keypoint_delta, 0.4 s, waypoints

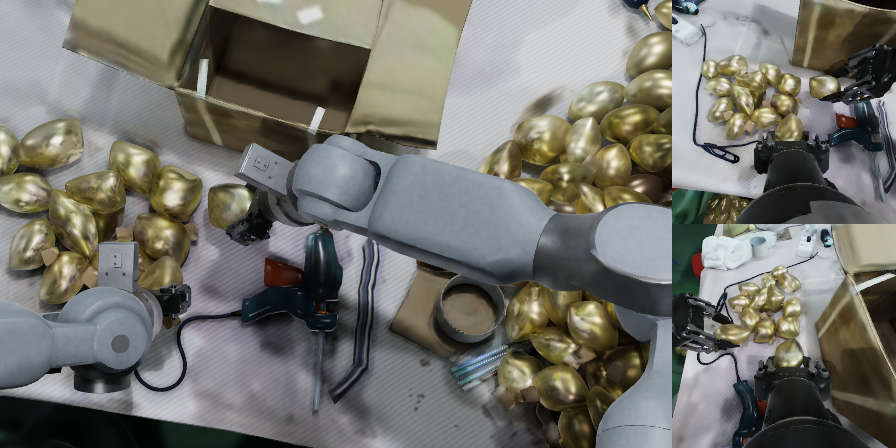R -136 1215 378, -47 87 18, 36 0 93, 60. L -238 1217 269, 1 93 38, 100 0 -2, 59. Camera 1270, 0 96 28, 100 0 0

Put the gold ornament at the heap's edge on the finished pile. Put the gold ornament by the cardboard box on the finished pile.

R489525498516501538487502462 L490524495458499500538499498
